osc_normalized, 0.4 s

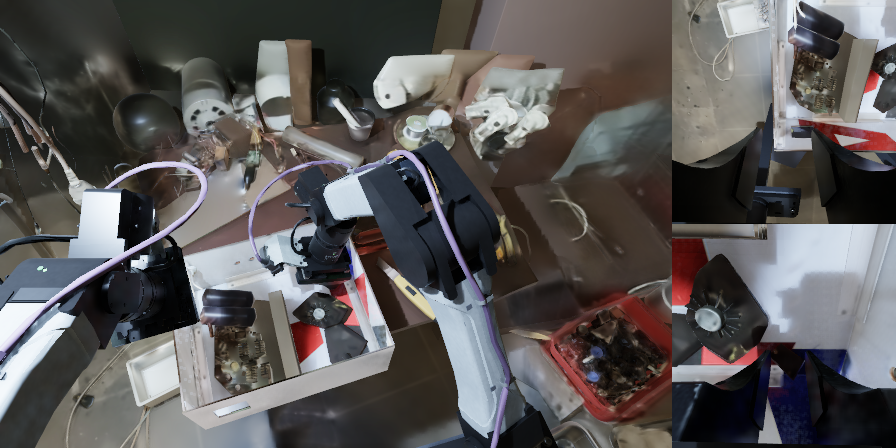R 375 -88 28, -3 31 -95, 100 2 -3, 34. L 264 163 234, 43 2 -90, 5 -100 0, 49. Camera -10 -3 797, 54 -14 -83, -26 -97 0

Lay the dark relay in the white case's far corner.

[-0.001, 0.000, -0.058, 0.000, -0.003, 0.000, 0.46, 0.000, 0.000, 0.000, 0.000, 0.000, 0.000, -0.15]
